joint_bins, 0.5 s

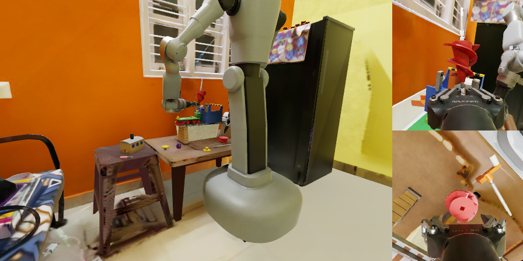R joints -23 63 -93 82 -95 11 -32, 253 -83 82, 19 20 -96, -66 75 3, 87. L joints 63 -44 23 -62 -54 -42 55, 342 120 302, 32 -94 -8, -93 -33 14, 10. Camera -814 885 450, 81 -53 -25, -54 -84 1

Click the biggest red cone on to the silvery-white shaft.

127 129 128 126 128 128 129 220 128 128 128 128 128 128 128 0
